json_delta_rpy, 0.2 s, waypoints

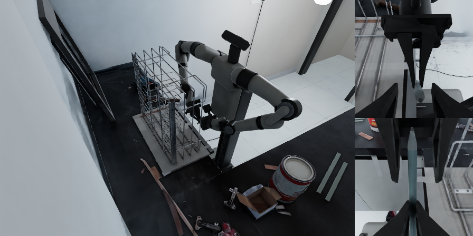R 173 6 125, 0 93 -37, 100 0 -1, 7. L 178 36 157, -1 -88 -48, -100 1 -1, 39. Camera 730 748 1033, -34 -63 -70, -88 47 0

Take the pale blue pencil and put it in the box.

{"right": {"position": {"x": -0.9, "y": 0.3, "z": -0.1}, "rotation": {"roll": 0.1, "pitch": -0.2, "yaw": -0.1}, "grip": 0.00}, "left": {"position": {"x": -2.4, "y": -5.3, "z": -0.9}, "rotation": {"roll": -0.6, "pitch": 0.4, "yaw": -0.2}, "grip": 0.00}}
